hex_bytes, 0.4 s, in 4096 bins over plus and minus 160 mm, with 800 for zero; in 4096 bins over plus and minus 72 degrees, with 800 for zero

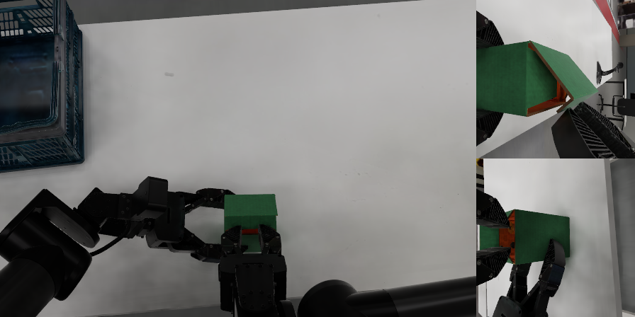R 18 756 198, 0 76 65, -100 0 -1, 25. L 4 862 240, 92 39 2, 2 0 -100, 65. Camera 905, 0 92 39, 100 0 0

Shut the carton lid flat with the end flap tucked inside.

7E27F96E28058007E4C35800800800800800800821
